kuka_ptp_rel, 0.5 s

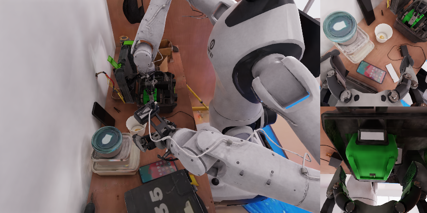R joints -140 83 119 -98 89 31 32, 356 -104 91, -12 4 -99, -4 -100 -4, 119. L joints 131 -15 -133 -128 10 -22 -34, 373 242 260, 52 -64 -56, -75 -65 4, 112. Camera 357 592 790, -4 -65 -76, -100 6 0

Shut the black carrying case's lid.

R: PTP_REL {A1 11.44, A2 -3.16, A3 2.78, A4 -13.85, A5 5.50, A6 5.36, A7 -9.94}
R: GRIP(120.2)
L: PTP_REL {A1 -0.40, A2 23.30, A3 7.21, A4 9.62, A5 -4.26, A6 -3.10, A7 20.39}
L: GRIP(100.5)
